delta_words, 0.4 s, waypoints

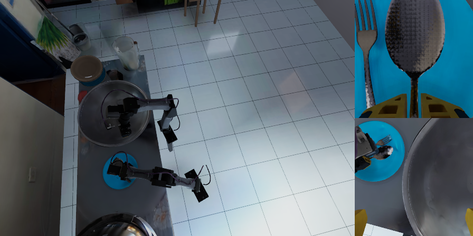R -346 979 337, -43 88 -22, -46 0 89, 93. L -371 1246 127, -29 93 24, 61 -2 79, 9. Camera 1302, 0 93 38, 100 0 0

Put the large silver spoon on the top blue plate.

R right 26 down 16 away 61 tipnear 8 cw 15 tipleft 4 L left 17 down 35 away 2 tipnear 2 ccw 5 tipright 2 close 9
